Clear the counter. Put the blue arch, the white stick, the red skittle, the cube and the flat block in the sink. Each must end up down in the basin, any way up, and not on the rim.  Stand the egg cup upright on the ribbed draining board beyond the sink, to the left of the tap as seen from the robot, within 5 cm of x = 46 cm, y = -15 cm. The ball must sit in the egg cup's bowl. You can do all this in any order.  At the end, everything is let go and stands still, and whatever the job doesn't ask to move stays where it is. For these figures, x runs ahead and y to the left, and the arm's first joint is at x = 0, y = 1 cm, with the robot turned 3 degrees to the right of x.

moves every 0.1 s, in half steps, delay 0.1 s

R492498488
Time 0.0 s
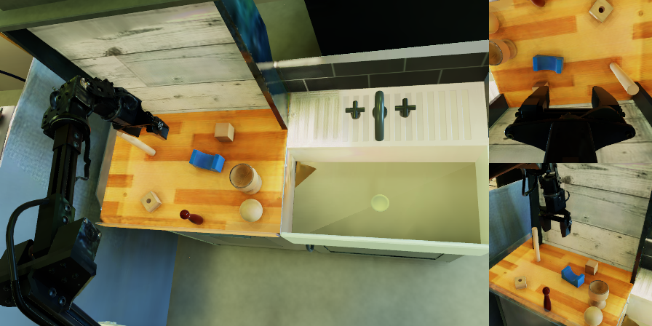C564 R405645323511599502403510524052

R489490476499496502500
R471484470500492504488
R454474474501490507488
R433472511500486511493
R417474541499484513500
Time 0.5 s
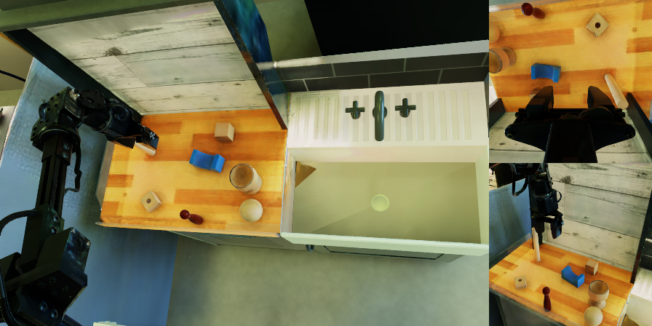C564 R401643319509600501402509520041

R425492549500484511500
R438518539494484508500
R465534520493488506500
R486542507497494503500
R499526502
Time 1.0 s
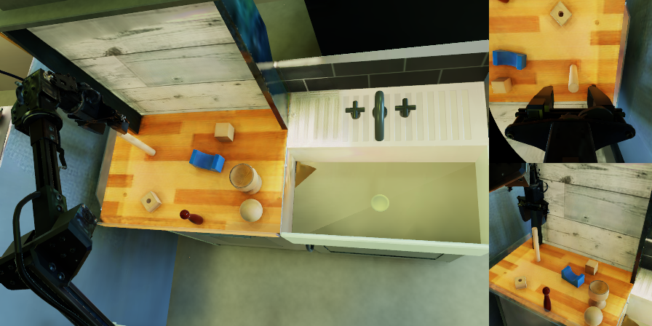C564 R387643327502600501401502512041

R500506500
hold
hold
hold
R499512502
R500522500
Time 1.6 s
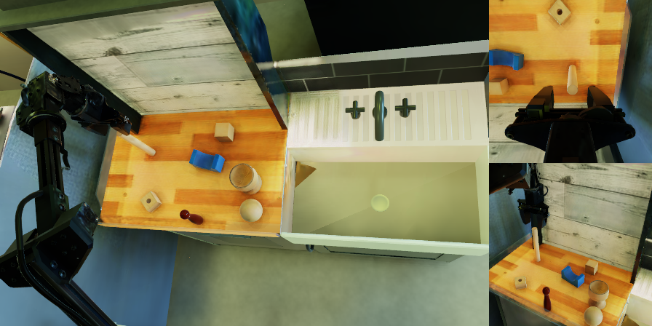C564 R386645327501600501401501511041

R500532500
R501538498
R499534497
R499526497
R498518499
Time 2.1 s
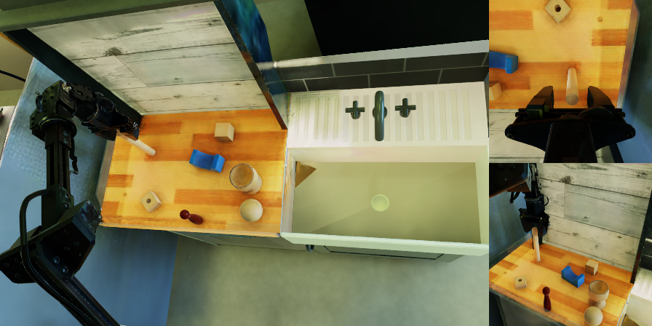C564 R386652327501600501401501511041

R498512499
R498508499497498501460
R500504500498498499460
R498502499500498500475
R500500500500498500486
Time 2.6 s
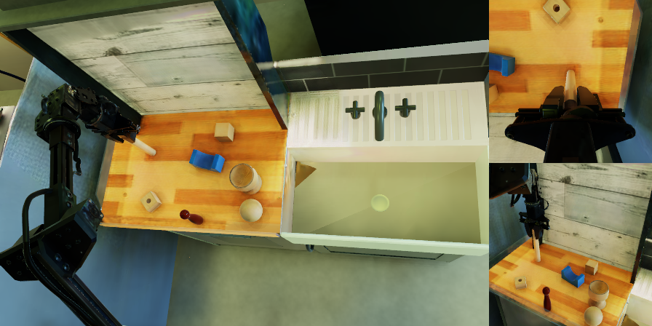C564 R386655327501600500401501511015

R500500500500498500487
R500500500500498500487
R503478503
R502456505
R505444504
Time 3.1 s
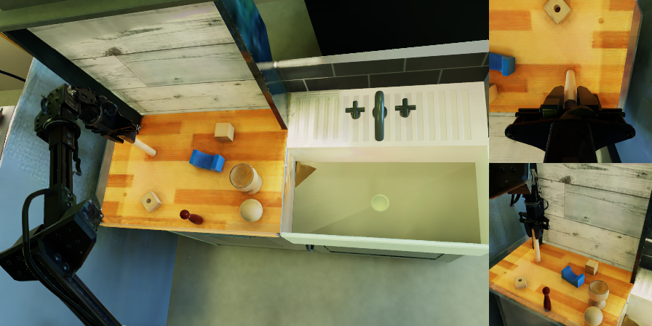C564 R386654327501600499400501510015

R506440507
R508444506
R506454507
R505470504
R503482503
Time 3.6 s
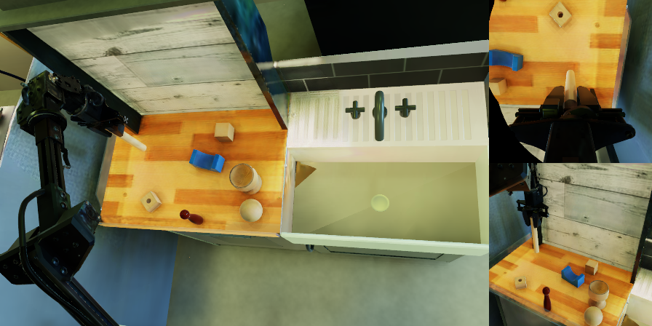C564 R386645327501600498400502509015

R501486503
R502488501
R503486503
R503488503
R502490501
R502494501
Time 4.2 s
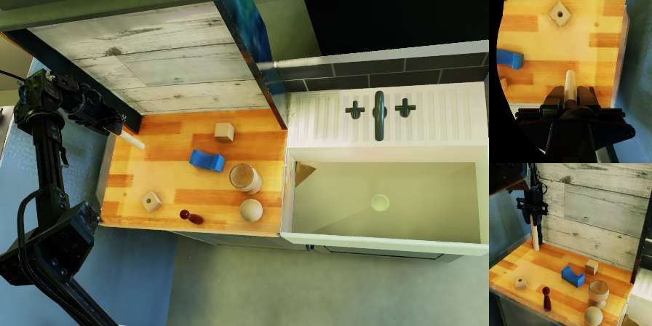C564 R386644327501600499400501509015

hold
hold
hold
R516502498
R532504496
R564502492
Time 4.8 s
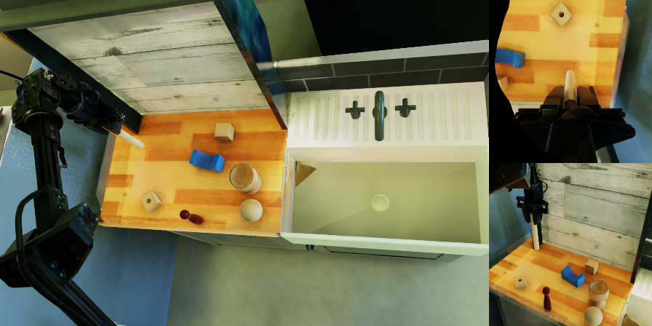C564 R387643327501600499400501507015

R593498491
R620492488
R638490487502508501490
R647490486502510501490
R650492485502508501490
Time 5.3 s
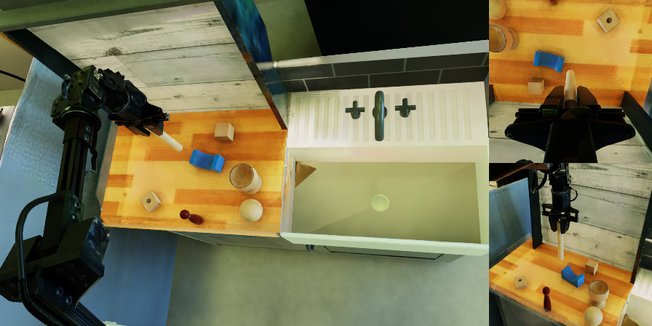C564 R411643323502600498400502505015

R649494481502508501490
R648494478502510501490
R647492475502510501490
R649494472502510501490
R646498468502510501490
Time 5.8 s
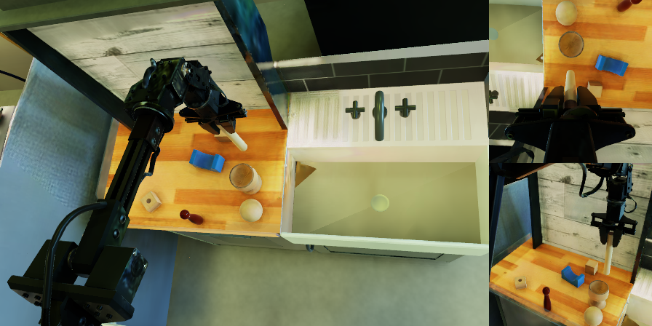C564 R445641318501600498400501505015

R647502465500510500490
R646500462500510500490
R645500459500510500490
R644506452499510502490
R643510450499510502490
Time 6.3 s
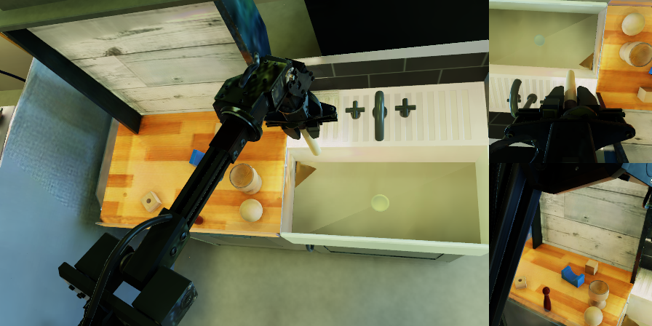C564 R478639311502600500400502505015

R641526449497510501490
R637540447497508501490
R622576452497508503490
R607604458496508505490
R575628467496506505490
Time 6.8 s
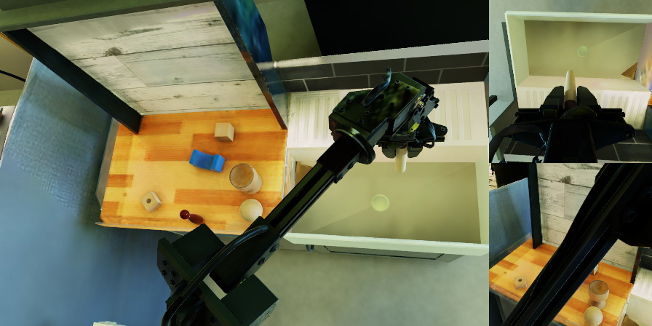C564 R509645301502600500400502508015

R550642475498506504490
R520624483497504503490
R503606488
R494576493
R493556495
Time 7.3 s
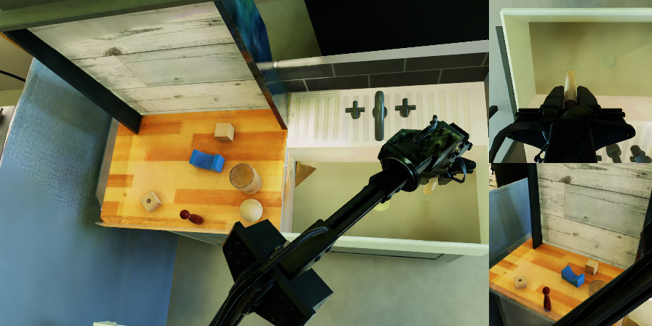C564 R518670298503600500401503510015

R495540496
R496530498
R496520498499500502522
R496514498499500502522
R498512499499500502516
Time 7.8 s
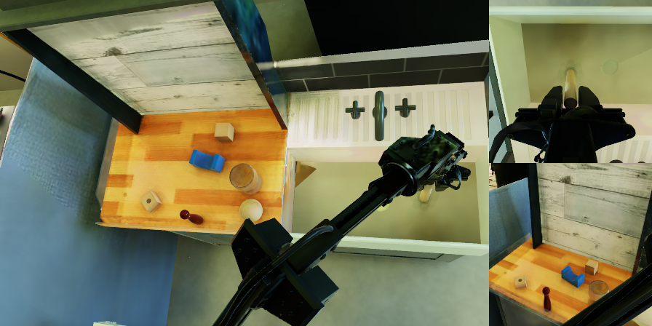C564 R518676297501600499400501510026

R498512499
R496512498
R496512498
R498508499
R498506499
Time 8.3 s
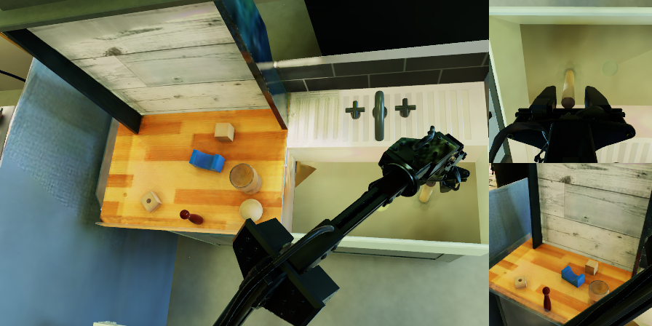C564 R517677297501600498400501510035

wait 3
R500480500
R498460499
R496434498
R496410500
R455420503
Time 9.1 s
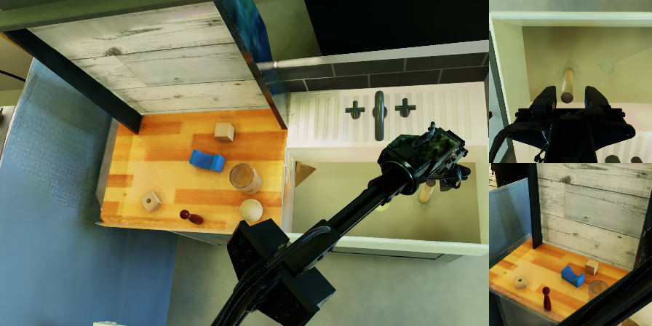C564 R517671297500600498400500510035

R413438505
R386448502503500497506
R367452507503496497506
R360456504
R358462501
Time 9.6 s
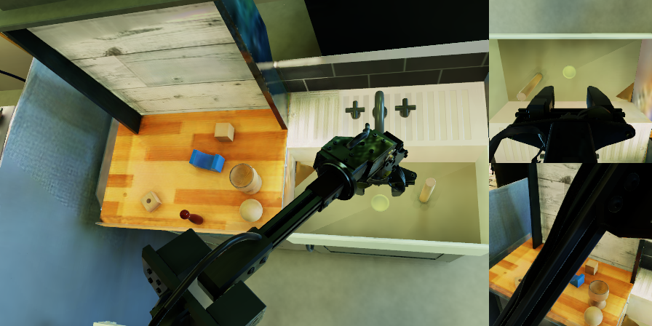C564 R495661293499600497401500510040

R357468500
R357470500
R357470500503494497500
R355472499503494497500
R354474497503492497500
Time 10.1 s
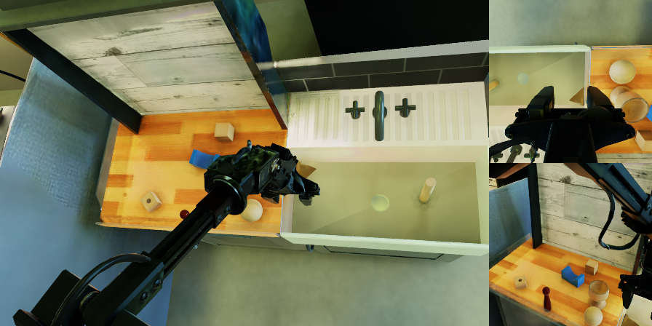C564 R462656291500600497401501512040

R354476495503492499500
R353478492504492500500
R353482488503490499500
R366494489503490499500
R380506491503488499500
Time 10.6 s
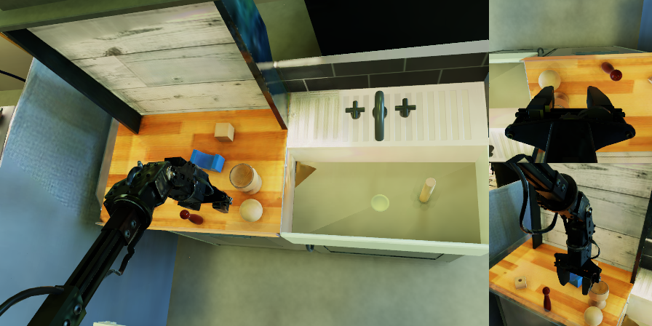C564 R429652290501600499401502514040

R423520491500490500500
R458528491498492499500
R484522491
R494512493
R500504496
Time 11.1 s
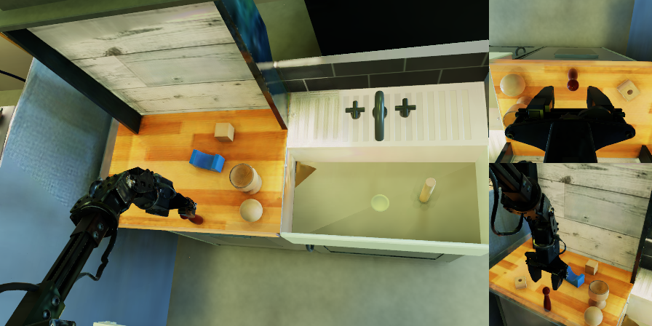C564 R416655289501600501400501509040

hold
hold
hold
hold
hold
hold
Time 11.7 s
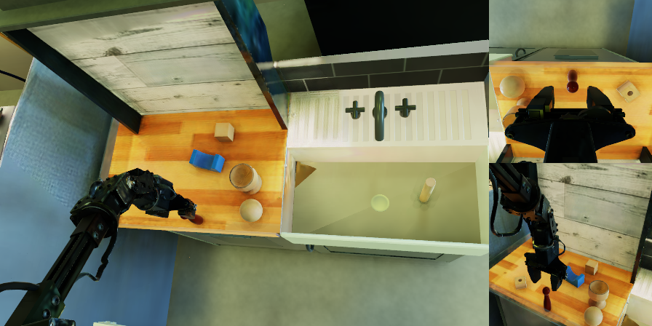C564 R415656289501600500400501509040

hold
R499508502
R498520499
R499530497
R499534497
R499530497
R499526497
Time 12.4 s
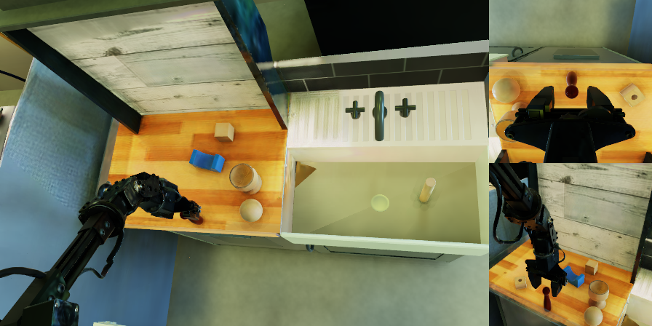C564 R415661289501600501400501509040

R499518497
R499512497
R500506500499500502460
R500502500499500502460
R500500500500502500475
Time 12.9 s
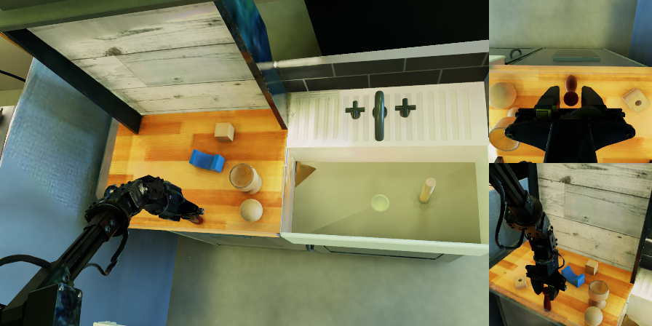C564 R415664289501600500400501509021

R500500500500502500485
R501500498500500500485
R500500500500500500485
R501484503
R502470505
R502454505
R503440508
R503444512506500500490
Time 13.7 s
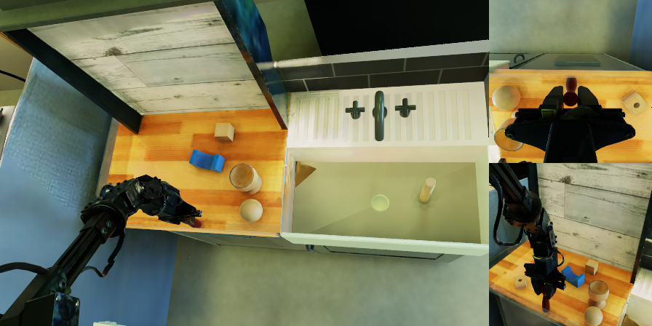C564 R415660287502600496400502509017

R502456510506500500490
R501474507
R501484509
R501490507
R501490507
